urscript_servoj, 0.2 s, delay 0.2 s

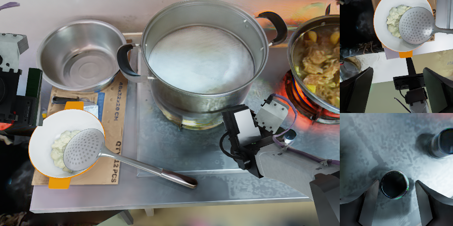R joints 19 86 33 -4 41 45, 307 -241 31, 60 -48 -64, -63 -78 0, 59. L joints 12 83 102 -86 9 20, 263 291 286, 40 -7 -91, -17 -98 0, 81. Camera -30 3 803, 49 -1 -87, -4 -100 -1
servoj([0.3323, 1.5045, 0.5677, -0.0651, 0.7126, 0.7924]) # right
rq_move(81) # right
servoj([0.2052, 1.4558, 1.7775, -1.4993, 0.1486, 0.3485]) # left
rq_move(17) # left

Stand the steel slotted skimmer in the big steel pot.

servoj([0.1604, 1.1288, 0.6397, -0.3459, 0.4391, 0.4267]) # right
rq_move(80) # right
servoj([0.0280, 1.3960, 1.6024, -1.4800, 0.2696, 0.7072]) # left
rq_move(43) # left
